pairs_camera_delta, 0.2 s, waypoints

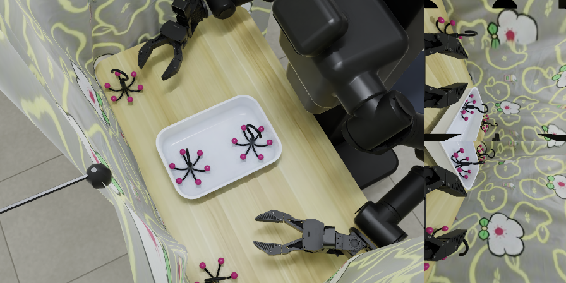R -189 -213 1333, -48 86 -19, -87 -45 17, 78. L 121 242 1158, -98 -5 20, 12 -92 36, 59. Camera 1316, 0 -36 -93

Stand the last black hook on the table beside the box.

R: position x=+31 y=+33 z=-15 rotation rx=-0.5 ry=-3.5 rz=-5.1 grip=-8 | L: position x=+24 y=-50 z=+18 rotation rx=+0.2 ry=+2.7 rz=+5.8 grip=+5
